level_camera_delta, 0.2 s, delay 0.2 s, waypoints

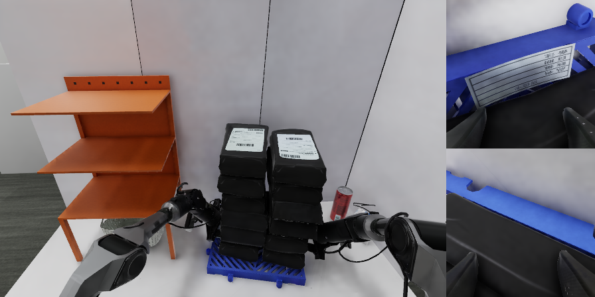R 262 608 546, -39 75 54, -15 52 -84, 59. L -2 620 602, 47 83 30, 16 -41 90, 58. Camera 683, 0 45 89, 100 1 0

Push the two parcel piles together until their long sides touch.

R484500504501500500501 L518500494500502501501
